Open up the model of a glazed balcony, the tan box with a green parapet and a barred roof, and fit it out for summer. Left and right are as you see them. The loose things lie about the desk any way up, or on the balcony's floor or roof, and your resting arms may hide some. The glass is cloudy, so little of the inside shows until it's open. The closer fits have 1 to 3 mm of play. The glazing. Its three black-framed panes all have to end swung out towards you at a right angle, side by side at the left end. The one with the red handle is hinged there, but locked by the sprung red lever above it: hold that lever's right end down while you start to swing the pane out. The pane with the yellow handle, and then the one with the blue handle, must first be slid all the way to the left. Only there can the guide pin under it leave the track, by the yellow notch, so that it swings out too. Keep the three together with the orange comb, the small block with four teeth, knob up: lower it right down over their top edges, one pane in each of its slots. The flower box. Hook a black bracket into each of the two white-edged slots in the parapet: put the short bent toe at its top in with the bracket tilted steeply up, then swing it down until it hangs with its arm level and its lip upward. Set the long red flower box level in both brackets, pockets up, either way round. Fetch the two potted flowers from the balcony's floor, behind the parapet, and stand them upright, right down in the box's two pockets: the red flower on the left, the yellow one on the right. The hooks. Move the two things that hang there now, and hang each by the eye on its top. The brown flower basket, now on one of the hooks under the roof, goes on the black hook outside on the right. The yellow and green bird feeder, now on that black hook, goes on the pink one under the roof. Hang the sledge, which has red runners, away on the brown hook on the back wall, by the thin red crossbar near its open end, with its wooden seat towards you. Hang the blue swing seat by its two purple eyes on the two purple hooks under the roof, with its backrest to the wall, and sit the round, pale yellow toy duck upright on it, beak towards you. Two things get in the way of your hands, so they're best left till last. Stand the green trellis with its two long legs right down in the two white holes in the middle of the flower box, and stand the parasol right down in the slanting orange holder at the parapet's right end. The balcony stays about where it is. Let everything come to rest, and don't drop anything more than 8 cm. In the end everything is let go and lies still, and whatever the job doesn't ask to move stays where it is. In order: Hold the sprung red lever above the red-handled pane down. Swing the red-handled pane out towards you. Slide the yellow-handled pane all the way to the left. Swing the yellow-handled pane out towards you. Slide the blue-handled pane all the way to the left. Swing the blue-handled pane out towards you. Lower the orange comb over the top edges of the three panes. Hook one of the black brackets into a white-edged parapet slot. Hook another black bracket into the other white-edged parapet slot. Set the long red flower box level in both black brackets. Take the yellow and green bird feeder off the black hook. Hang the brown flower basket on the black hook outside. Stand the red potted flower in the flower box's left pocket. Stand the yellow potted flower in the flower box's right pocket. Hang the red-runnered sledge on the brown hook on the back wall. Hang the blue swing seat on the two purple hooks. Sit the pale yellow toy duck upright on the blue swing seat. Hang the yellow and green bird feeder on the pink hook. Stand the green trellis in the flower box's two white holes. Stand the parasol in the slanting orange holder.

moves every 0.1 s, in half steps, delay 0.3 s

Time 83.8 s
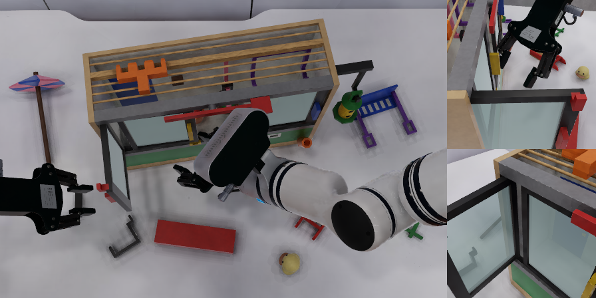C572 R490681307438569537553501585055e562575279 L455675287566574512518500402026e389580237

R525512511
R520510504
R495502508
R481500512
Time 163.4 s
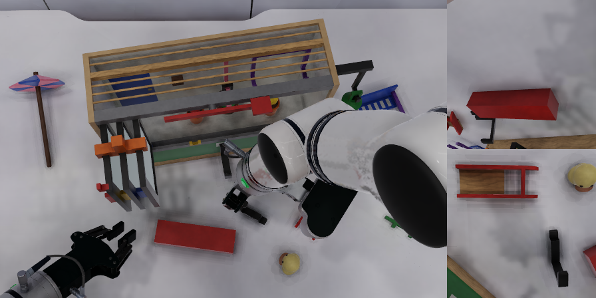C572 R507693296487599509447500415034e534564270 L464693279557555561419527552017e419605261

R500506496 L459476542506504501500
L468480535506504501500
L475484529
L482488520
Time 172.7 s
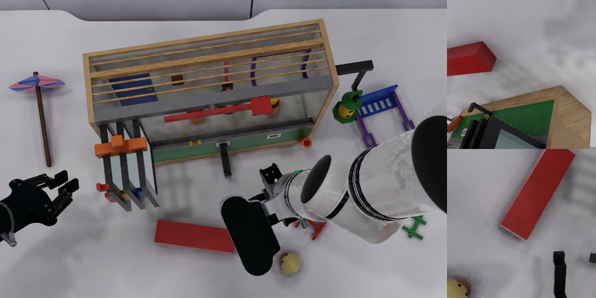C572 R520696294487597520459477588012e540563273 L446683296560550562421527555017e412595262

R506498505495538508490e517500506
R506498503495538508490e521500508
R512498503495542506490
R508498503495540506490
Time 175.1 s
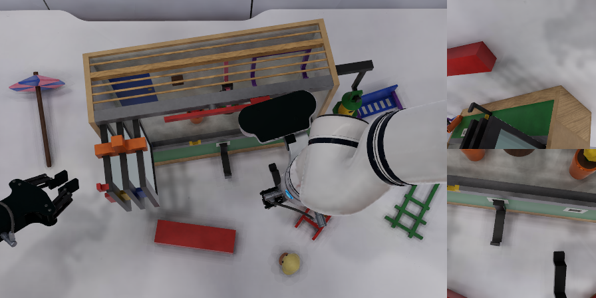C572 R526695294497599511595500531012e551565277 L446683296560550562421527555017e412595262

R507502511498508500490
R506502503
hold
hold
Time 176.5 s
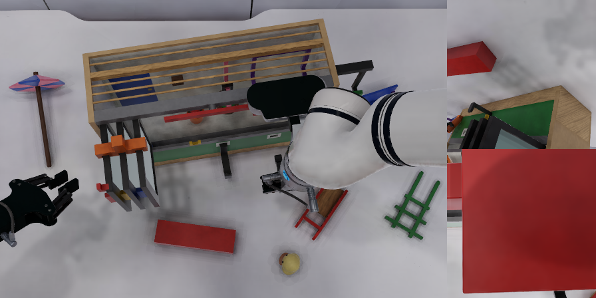C572 R527695298498600508598501518012e555569278 L446683296560550562421527555017e412595262

R497502508
R496502514
R497502512
R497502508
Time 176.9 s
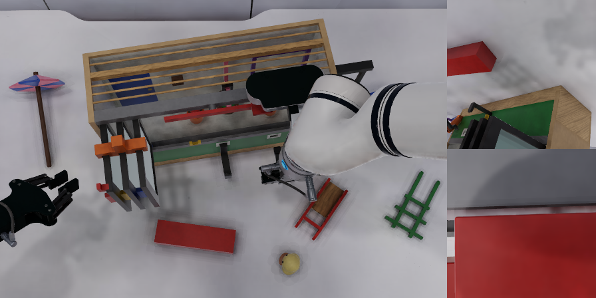C572 R526695301498600508598501518012e556570278 L446683296560550562421527555017e412595262

R498502502
hold
R496502498
hold
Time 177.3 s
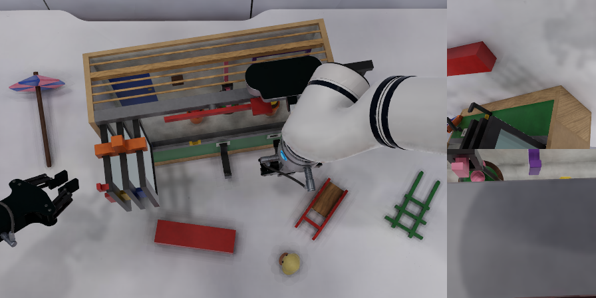C572 R526695304498600509598500518012e556572278 L446683296560550562421527555017e412595262

hold
hold
hold
hold
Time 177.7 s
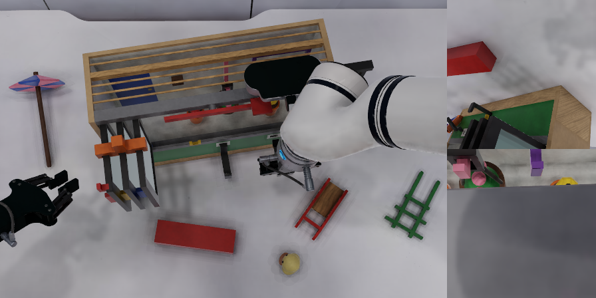C572 R526695304498600508598501518012e556572279 L446683296560550562421527555017e412595262

hold
R499500506502500500508
R499498510
R498498514
R498498514
R499500510
R499498508
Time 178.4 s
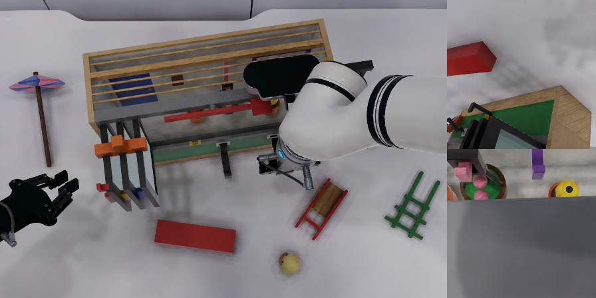C572 R525695305498600509598501518012e556572279 L446683296560550562421527555017e412595262

R497498508
R497498510
R500502504506502501500
R502504500510502501500
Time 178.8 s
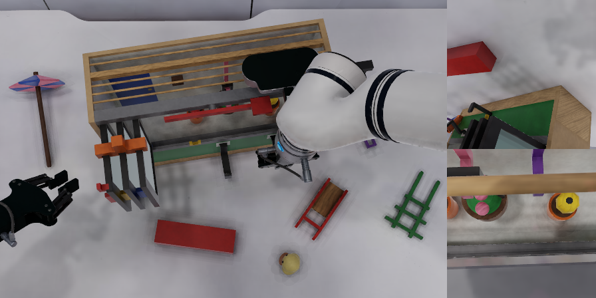C572 R525694307498600509598501518012e556573279 L446683296560550562421527555017e412595262

R500502498514498502500
R500502504516498502500
R498502504516496502500
R498502502516496502500
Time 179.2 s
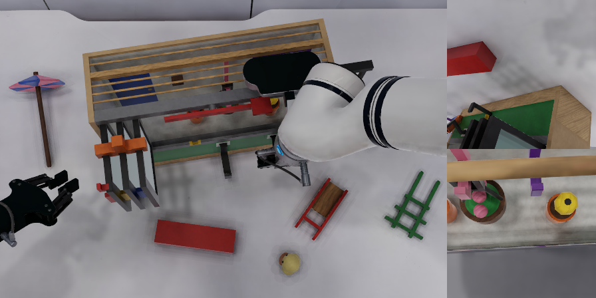C572 R525695307497599513599500516012e554572278 L446683296560550562421527555017e412595262

R498502504518494502500
R496502504518494502500
R490504497510492497508e408500457
R500500500500500500500
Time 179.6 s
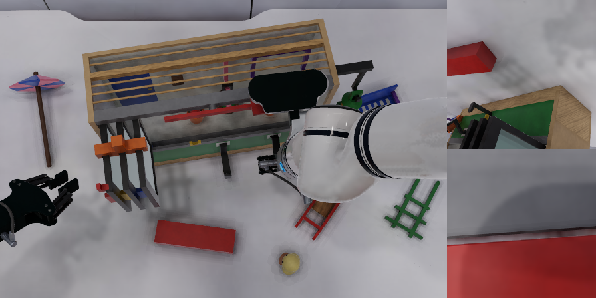C572 R525696307496597524599501514012e546567276 L446683296560550562421527555017e412595262

R500500500500500500500
hold
R492500497
hold
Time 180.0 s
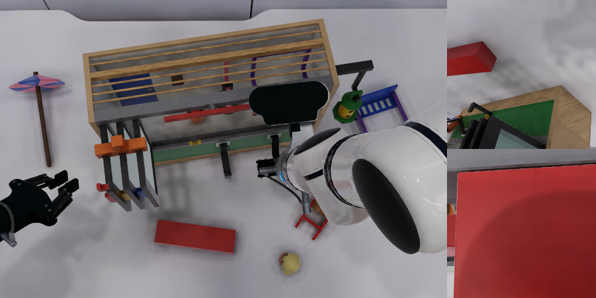C572 R525697307495595529599501514012e533566270 L446683296560550562421527555017e412595262

hold
hold
R500496502494498499500
R497494506494498499500
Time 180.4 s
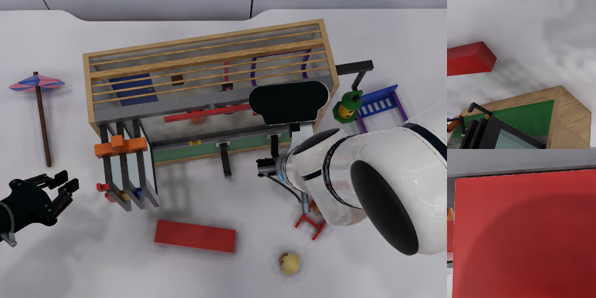C572 R525697307495595530599501514012e534566270 L446683296560550562421527555017e412595262

R506492505490504499500
R525490509486510496500
R521492506483506494500
R511492505482504496500
R516494502482504496500
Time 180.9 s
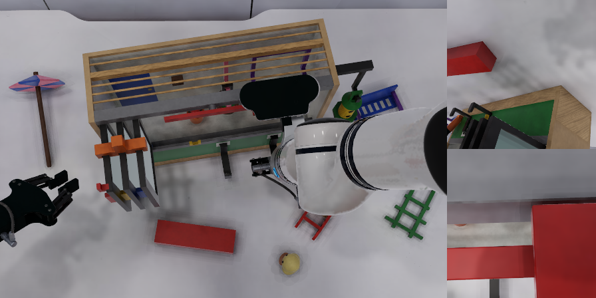C572 R523696307495597525598500518011e545567275 L446683296560550562421527555017e412595262

R508494497484500498500
R506494497484500498500
R505498491490500499500
R502504482
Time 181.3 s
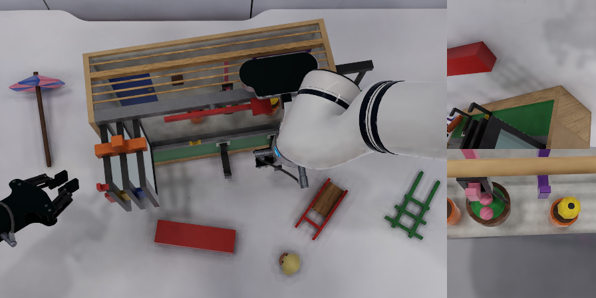C572 R524694308498599514598499518011e554572278 L446683296560550562421527555017e412595262

R500506478
R498500486
R499498488
R500498486
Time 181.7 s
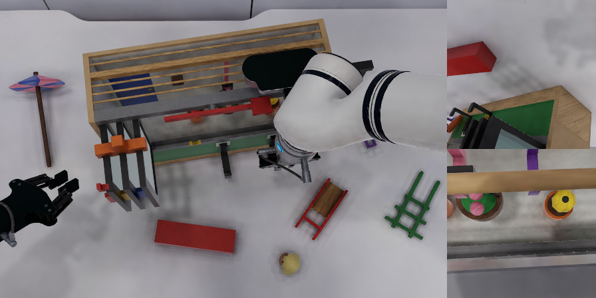C572 R526695306499600509599499517011e556574279 L446683296560550562421527555017e412595262

R499498490
R496496496
R496496500
R498498500
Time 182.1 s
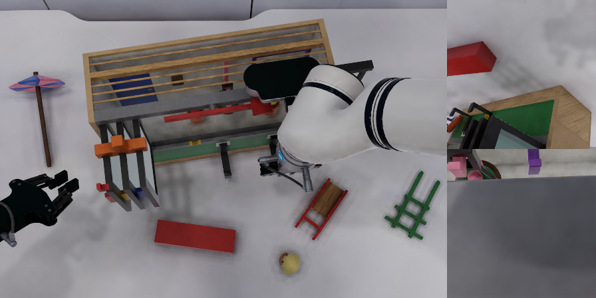C572 R526695304499600509599499517011e556572278 L446683296560550562421527555017e412595262

R498498500
R498498500
R498498498
hold
hold
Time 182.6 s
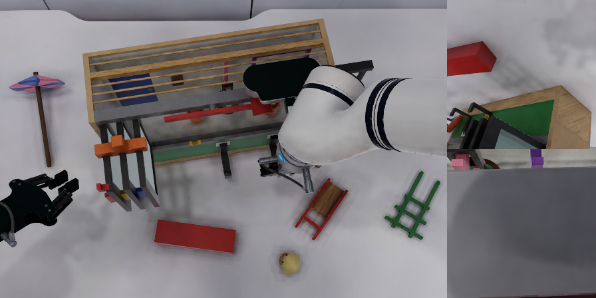C572 R526695304499600509598499518011e556572278 L446683296560550562421527555017e412595262

hold
hold
R518494502502500504514 L512512485498504504500
R536490506505498507500 L524524468495506509500
R559484513507498507496 L537532456488508513505
